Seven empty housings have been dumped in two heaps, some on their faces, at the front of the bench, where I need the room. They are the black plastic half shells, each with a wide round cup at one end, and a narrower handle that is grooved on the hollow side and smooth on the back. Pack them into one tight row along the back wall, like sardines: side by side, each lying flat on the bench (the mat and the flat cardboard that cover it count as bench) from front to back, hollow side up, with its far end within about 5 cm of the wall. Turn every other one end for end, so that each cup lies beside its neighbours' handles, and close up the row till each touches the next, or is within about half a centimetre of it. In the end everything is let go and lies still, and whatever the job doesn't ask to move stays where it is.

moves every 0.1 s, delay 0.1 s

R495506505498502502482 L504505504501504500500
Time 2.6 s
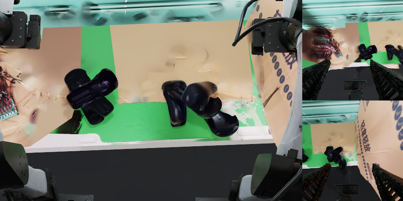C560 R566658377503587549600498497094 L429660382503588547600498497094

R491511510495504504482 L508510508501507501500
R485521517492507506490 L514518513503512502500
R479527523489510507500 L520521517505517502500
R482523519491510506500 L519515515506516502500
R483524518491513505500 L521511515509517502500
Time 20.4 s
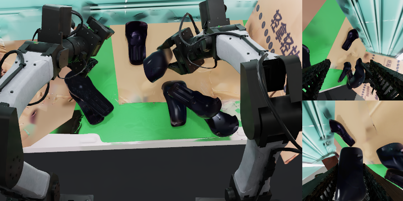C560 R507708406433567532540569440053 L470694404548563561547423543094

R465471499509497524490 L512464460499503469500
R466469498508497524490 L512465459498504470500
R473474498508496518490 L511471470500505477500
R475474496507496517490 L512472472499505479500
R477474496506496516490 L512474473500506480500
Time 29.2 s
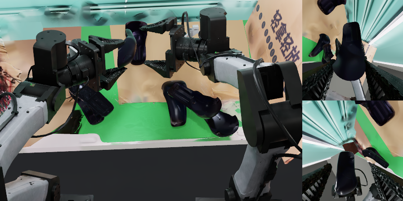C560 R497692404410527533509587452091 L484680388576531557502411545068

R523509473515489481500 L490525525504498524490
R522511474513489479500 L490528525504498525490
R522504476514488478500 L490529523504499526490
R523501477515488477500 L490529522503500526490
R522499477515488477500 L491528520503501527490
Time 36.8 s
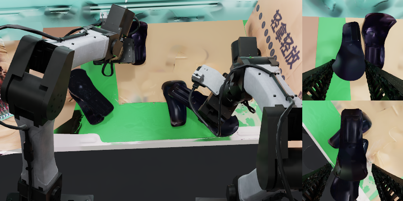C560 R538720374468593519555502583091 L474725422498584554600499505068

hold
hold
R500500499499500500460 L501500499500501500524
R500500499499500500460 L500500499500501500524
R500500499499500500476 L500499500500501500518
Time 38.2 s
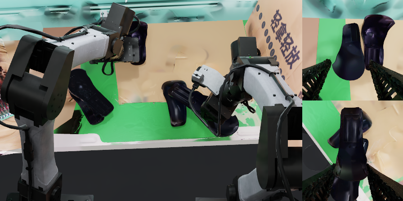C560 R538720374468593519555502583067 L475723422498585553600499504090

R500470502498505501490 L496437481499495500500
R499464501497511502490 L492429472499491500500
R498470507495517502490 L486447463497484502500
R496476512494521502490 L481469457495478505500
R493484524494523500490 L477493456494475507500
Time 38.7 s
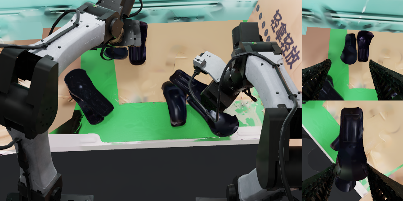C560 R538711378470593520563504578067 L476703418497584554599498510090

R491492533494524499490 L475504459495474508500
R493496530495520499490 L476502468498477507500
R492497532497520498490 L474502470500478507500
R491495536499520498490 L473504469501478508500
R489495537500519497490 L474504469502480508500
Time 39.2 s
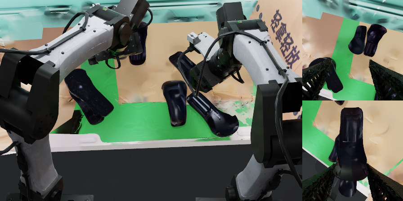C560 R534709389476595519579508560067 L473704408480586547594504533090

R487498538500519497490 L475502469503480509500
R487501539499520497490 L474500469505480509500
R487501536499519497490 L474498471506481509500
R485504535499520497490 L472497470507481510500
R483505533499521496490 L471495471508481511500
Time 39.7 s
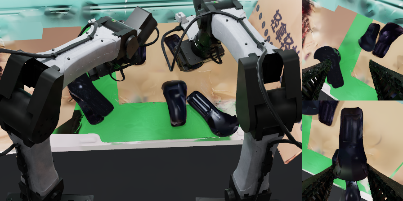C560 R527711404483596520590507543067 L469708401467583545586507551090

R484506531499519496490 L471493472508483511500
R482508530499520496490 L471492472510483512500
R484509526499520496490 L470491473510484512500
R485508524499519496490 L471491475510485512500
R491505516500515497490 L474490479508489510500
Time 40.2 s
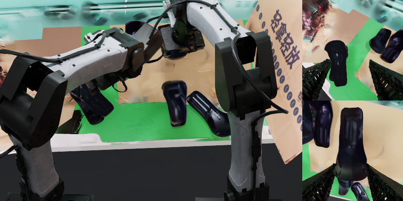C560 R517716417491597521597504524067 L465709395453576545575507565090

R493504511500512497490 L474494484507491509500
R494503508500510497490 L474498487505494509500
R492503509501508497490 L475500489504495509500
R492504507501507498490 L478500492505496507500
R495504505501506498490 L480498495505496506500
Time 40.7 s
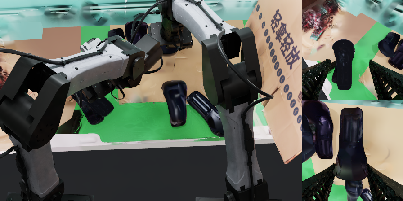C560 R512718421495598521599503512067 L461711391446572545570508571090

R497502506501506498490 L481498496505496506500
R498501507502505498490 L482497496505496506500
R497501507502505498490 L481498495505496506500
R496502507502504498490 L480500495504496506500
R498501506502504498490 L481498495503497506500
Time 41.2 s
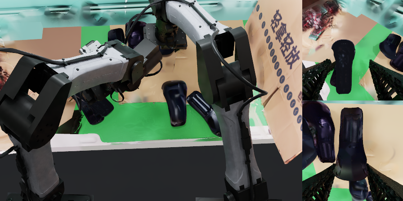C560 R509720422496598521600502507067 L460712392446570546569506572090

R501500505501503498490 L482496495503497506500
R503499504501502498490 L482495495502497506500
R503498504502501498490 L482495494502497506500
R504499503501501498490 L482495494502497506500
R504499503 L482495493502497506500
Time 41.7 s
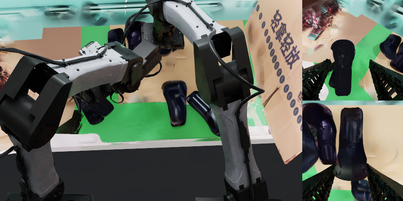C560 R508721423497598521600502505067 L460713392445569547569505572090

R503499503 L485494494501497505500
R503499502 L491493496501498503500
R502500501 L494495497
L496498497
L497500497
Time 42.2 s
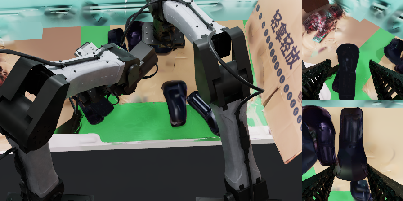C560 R508720423498597522600501505067 L456712391441566547567506574090

L499501498
L500501498
hold
hold
hold
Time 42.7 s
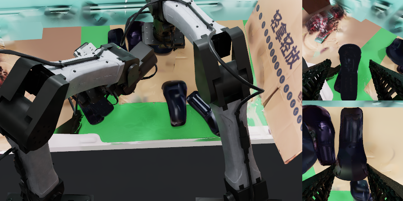C560 R509720423499598522600500505067 L456711390440565546566508574090

hold
R497507499501501500490 L495506504
R494513498 L490510507
R493518497 L488513509500500500500
R492517497 L494509510
R491513500 L499507511502502499500
R491508502 L500507511502502499500
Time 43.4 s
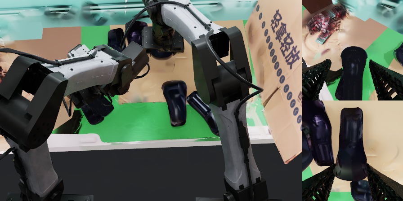C560 R508723421500598520600500503067 L451714391439565544565510576090

R492507503 L497509510
R493507502 L497509510
R492507502 L497509510
R492507502 L498509511
R492506502 L499508510
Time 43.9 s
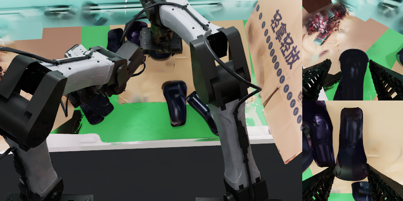C560 R507724421500598520600500503067 L449716392439565544564509576090

R492505502 L501507509
R494504503 L502506507
R494504503 L503505506
R495504503 L503505505
R494504503 L503505505
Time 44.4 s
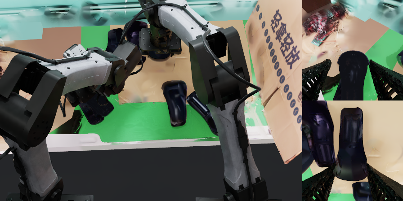C560 R507725421500598520600500503067 L448717393439565545565509576090

R495505502 L503505505
R497504500 L502505504
R499503500 L501505503
L500504501
L500504500
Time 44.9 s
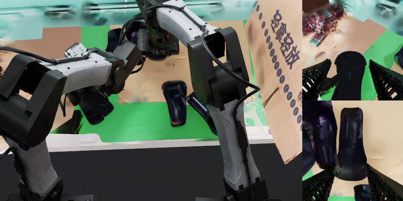C560 R505725422499597523600500504067 L449717395440565547566507575090

L500503499
R501501499
R501501499
hold
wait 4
R501501499500501500527 L500500500500499500460
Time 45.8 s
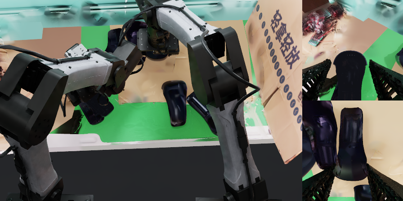C560 R505725422499597523600500504067 L448718395440565546566508575090

R501501499500501500527 L500500500500499500460
R501500499500501500521 L500500500500499500476
R499495503 L500499500500499500483
R499494503 L500499500500499500483
R499494503 L500499500500499500483
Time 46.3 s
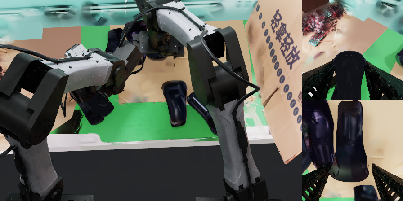C560 R506727421500598521600500503093 L448718395440565546566508575065

R499494503
R499495503
R498485503
R498475502
R504460498500498500500 L501489500
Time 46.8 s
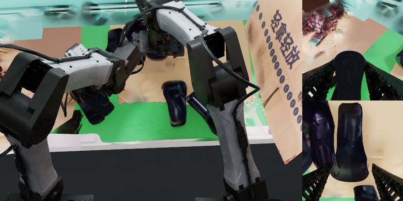C560 R505726422499597523600500503093 L448718395439565546565507576065

R511452489498497499500 L501480501
R527462478495493499500 L505469505500502500490
R539471471495490499500 L508460509502503498490
R548477469495488500500 L510456510502503497490
R548484467495486501500 L518458514502506496490
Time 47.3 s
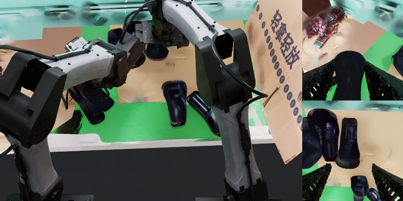C560 R510716421499597523600500507093 L449712396438565544565510576065

R541489466496484502500 L526462518501509495490
R535492464497483502500 L532467521500511494490
R529491464499483503500 L539477522499514494490
R527488467502483504500 L544489523498515494490
R526488467503483505500 L547497522497516494490
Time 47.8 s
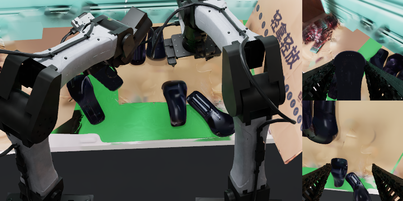C560 R528715407498599515598499520093 L457699405445566551570505571066

R524489465503484505500 L549499523498517494490
R522490464503484504500 L552497524500517493490
R519492462503484504500 L554495526502517492490
R518493460503483503500 L556495527503517491490
R517494459503483503500 L557495527503517491490
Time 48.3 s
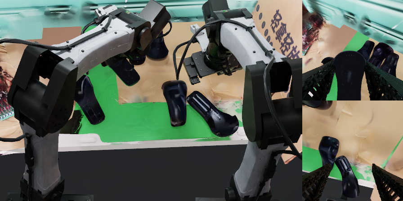C560 R539713392495599515594500534093 L472701411455570555581507559066

R516495458503483503500 L558494527504517491490
R514496457503483502500 L560494528504517491490
R513498456503483502500 L560494528504518491490
R511499455503483502500 L560494528504518492490
R507501456502486502500 L559495529503518492490
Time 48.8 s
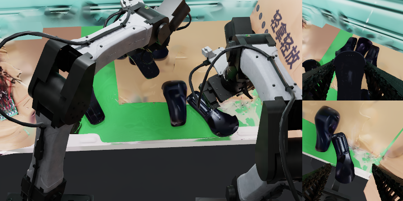C560 R547713376493598516587498548093 L488703420467573560589504545066

R502504456501487502500 L559496530504518493490
R499506456500489503500 L558496531504518493490
R497506467498492503500 L557498531504518494490
R496503479498494504500 L556499533504518494490
R495502486497496504500 L555499533504518494490
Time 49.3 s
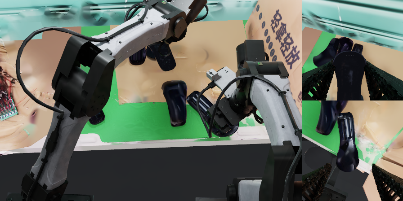C560 R550713365493598520582494557093 L503706430478574564595503530066

R495503487497497504500 L553502534504519494490
R495503487497497504500 L551503534505519495490
R495503487497498504500 L547504532505519495490
R496502488497498503500 L540500526505516495490
R497501491498499502500 L529501520505512494490
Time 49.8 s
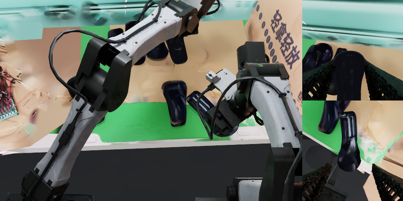C560 R549714363491598519581496559093 L516713440488575565599504515066

R498501494 L522500516505509494490
R499501497 L518501514505508494490
L516504514504507494490
L514508513503506494490
L511510512502505495490
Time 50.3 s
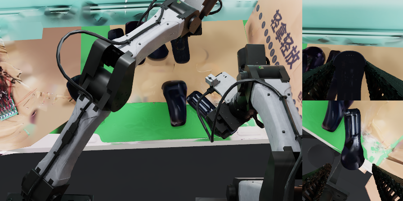C560 R548714361489598518580498560093 L519715443492574566600503508066

L510510512503505495490
L510508512503505495490
L510507512503505495490
L511504512503504494490
L511502511504504494490
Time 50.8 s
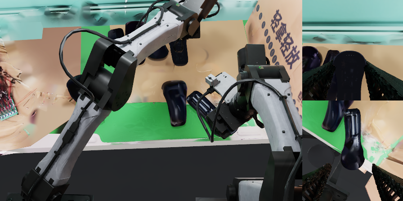C560 R548714361489598518580498560093 L519720443492575565600504507066

L512500510504504494490
L512498510504504494490
L512496509504504494490
L512496509504504494490
L511496509504503495490
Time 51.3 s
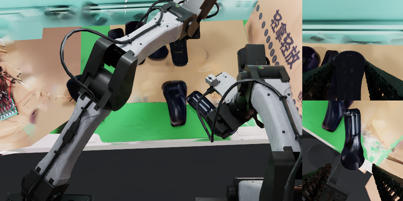C560 R548714361489598518580498560093 L519721444494575565600503506066

L509495508503503496490
L506495507503502497490
L504496505502501498490
L502497503
L501498501
